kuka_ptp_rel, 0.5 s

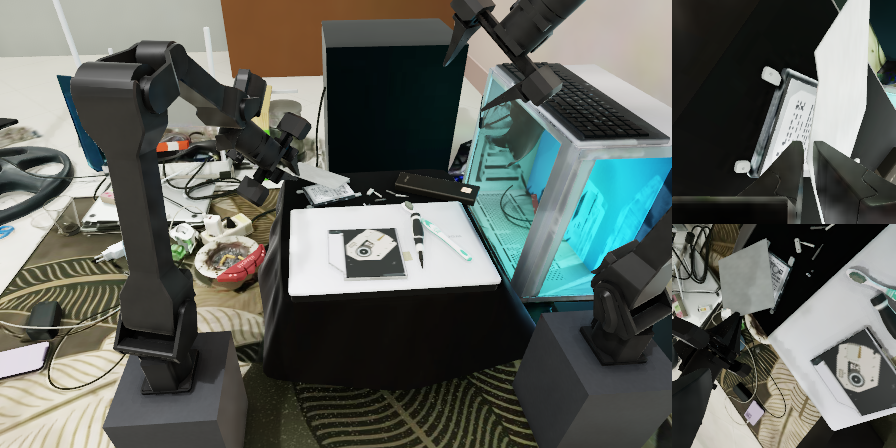R joints 24 80 96 -73 -17 73, 269 -135 295, 35 47 -81, -58 -57 -58, 86. L joints -14 102 63 -16 21 -62, 405 144 67, 42 -48 -77, 51 -57 64, 4. Camera -363 105 518, 80 -5 -60, -7 -100 -1

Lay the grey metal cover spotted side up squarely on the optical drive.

R: PTP_REL {A1 2.38, A2 1.07, A3 2.36, A4 -3.33, A5 -1.76, A6 7.64}
L: PTP_REL {A1 -0.73, A2 -0.21, A3 4.43, A4 -4.43, A5 -0.43, A6 -0.65}
L: GRIP(0.0)
